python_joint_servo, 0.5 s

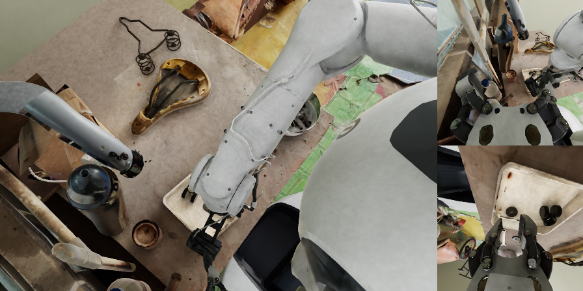R joints -13 -98 -27 -80 -21 -5 68, 235 100 42, 0 0 -100, 97 26 0, 35. L joints 167 -90 -102 -138 87 -14 27, 186 274 258, 97 -12 -20, -13 -99 -5, 120. Camera 123 225 929, 24 -24 -94, -71 -70 0
right.servo_j([-0.224, -1.718, -0.473, -1.400, -0.366, -0.095, 1.181])
right.gripper.move(0.035)
left.servo_j([2.917, -1.575, -1.786, -2.406, 1.522, -0.246, 0.480])
left.gripper.move(0.120)

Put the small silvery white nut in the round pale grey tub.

right.servo_j([-0.070, -1.605, -0.487, -1.575, -0.441, -0.392, 1.122])
